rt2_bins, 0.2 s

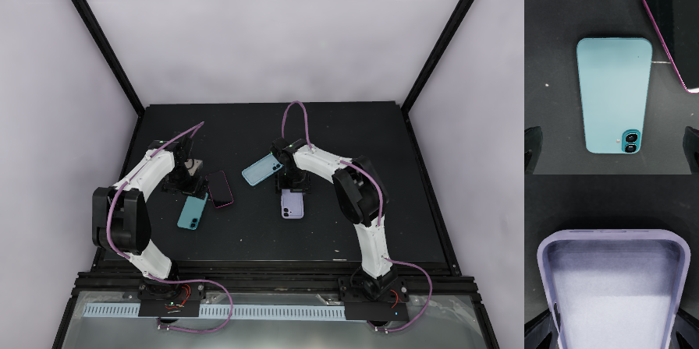R 325 -75 19, -1 0 -100, 0 -100 0, 76. L 285 275 85, 0 0 -100, -20 -98 0, 93. Camera -156 -1 940, 52 3 -86, 1 -100 -3

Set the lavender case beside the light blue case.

0 127 128 127 127 128 128 0 128 128 128 128 128 128 0
